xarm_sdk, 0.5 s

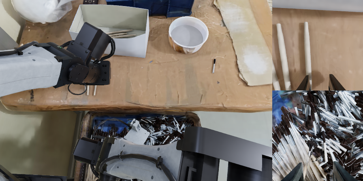R 112 53 -92, 17 -6 -98, -49 -87 -3, 37. L 336 149 20, 41 -3 -91, 0 -100 3, 24. Camera 59 10 553, 39 4 -92, 4 -100 -2
right.set_servo_cartesian([111.7, 53.2, -91.9, -178.2, -10.0, -29.6])
right.set_gripper_position(324)
left.set_servo_cartesian([336.0, 149.3, 20.3, 177.8, -24.3, 0.8])
left.set_gripper_position(209)

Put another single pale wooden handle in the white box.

right.set_servo_cartesian([139.9, 29.4, -20.5, -179.6, -13.5, -22.6])
right.set_gripper_position(331)
left.set_servo_cartesian([327.8, 156.5, 12.4, 179.9, -22.9, -0.1])
left.set_gripper_position(219)
